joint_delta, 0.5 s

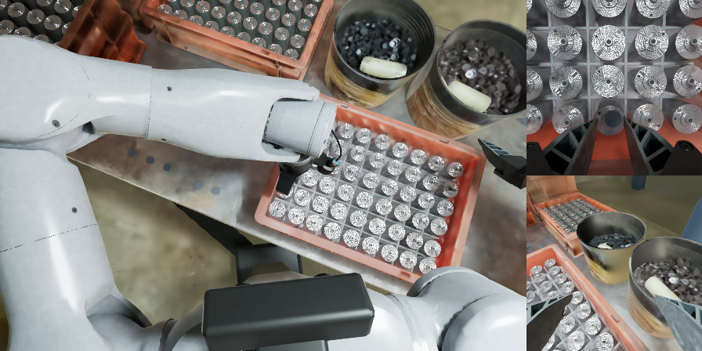R joints 14 57 -9 -127 55 32 49, 252 -408 279, 76 29 -58, 35 -94 -1, 78. L joints -10 -79 23 -108 -51 54 -38, 261 -67 119, -4 -8 -100, -89 46 0, 25. Camera 112 12 803, 20 -2 -98, -11 -99 0

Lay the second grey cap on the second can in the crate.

L358623570391470422475508
